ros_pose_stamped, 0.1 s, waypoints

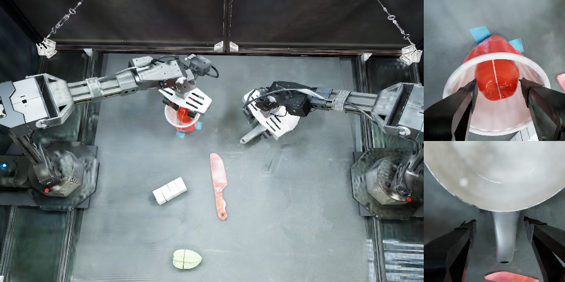R 154 -98 29, -6 8 -100, -78 -62 0, 49. L 177 114 94, 0 -1 -100, -47 -88 1, 44. Camera -197 14 1028, 30 2 -95, 3 -100 -1
right_pose: {position: {x: 0.1542, y: -0.0985, z: 0.0288}, orientation: {x: -0.899, y: 0.434, z: 0.044, w: 0.023}}
right_gripper: {position: 0.0492}
left_pose: {position: {x: 0.1775, y: 0.1140, z: 0.0935}, orientation: {x: 0.970, y: -0.244, z: 0.002, w: 0.006}}
left_gripper: {position: 0.0443}

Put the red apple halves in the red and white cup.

right_pose: {position: {x: 0.1496, y: -0.1015, z: 0.0238}, orientation: {x: -0.903, y: 0.427, z: 0.045, w: 0.016}}
right_gripper: {position: 0.0339}
left_pose: {position: {x: 0.1762, y: 0.1186, z: 0.0790}, orientation: {x: 0.970, y: -0.244, z: -0.003, w: -0.001}}
left_gripper: {position: 0.0395}
